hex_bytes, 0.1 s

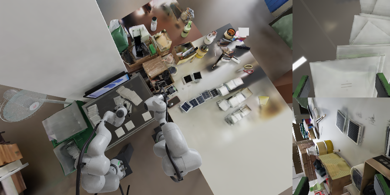R 248 1082 224, 75 45 49, -38 89 -24, 91. L -236 1342 54, -3 99 15, 1 -15 99, 91. Camera 1364, 0 99 14, 100 0 0

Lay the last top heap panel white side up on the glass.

800800800800800800001802804812800800800000
